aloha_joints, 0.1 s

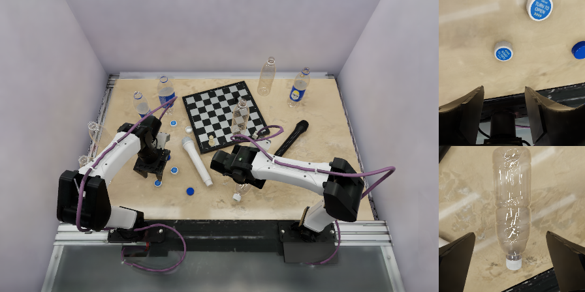R joints 64 90 67 -66 39 93, 191 -93 120, 55 -27 -79, -48 -88 -3, 88. L joints -14 80 54 -63 1 -2, 188 253 90, 1 -3 -100, -22 -97 2, 53. Camera -161 1 968, 47 1 -88, 0 -100 -1
[-0.246, 1.393, 0.950, -1.093, 0.018, -0.026, 0.59, 1.111, 1.573, 1.168, -1.157, 0.673, 1.618, 0.99]

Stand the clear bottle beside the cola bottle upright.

[-0.242, 1.417, 0.986, -1.137, -0.001, -0.013, 0.60, 1.113, 1.598, 1.159, -1.181, 0.735, 1.635, 1.00]
